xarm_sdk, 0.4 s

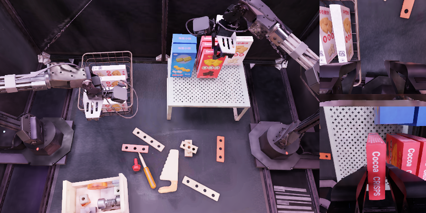R 239 -179 306, 1 19 -98, 100 2 2, 20. L 76 242 170, 0 2 -100, -100 -9 0, 40. Camera -293 8 957, 44 0 -90, 2 -100 1
right.set_servo_cartesian([239.4, -179.1, 306.1, 179.0, -10.9, 91.3])
right.set_gripper_position(290)
left.set_servo_cartesian([75.8, 242.2, 169.6, -179.9, 1.0, -84.6])
left.set_gripper_position(599)

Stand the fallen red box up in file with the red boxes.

right.set_servo_cartesian([243.7, -181.5, 296.6, 179.0, -10.4, 91.3])
right.set_gripper_position(123)
left.set_servo_cartesian([75.7, 242.2, 169.4, -179.9, 0.9, -84.7])
left.set_gripper_position(598)
